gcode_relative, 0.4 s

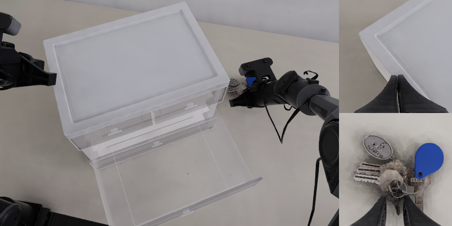R 445 -189 21, 38 25 -89, 50 -87 -2, 17. L 266 263 282, 64 -7 -77, -10 -99 1, 0. Camera 12 -49 708, 44 9 -89, 21 -98 0

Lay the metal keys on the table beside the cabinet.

T1 G91 G1 X0.1 Y0.3 Z0.0 A0.0 B0.0 C0.0 S0.0
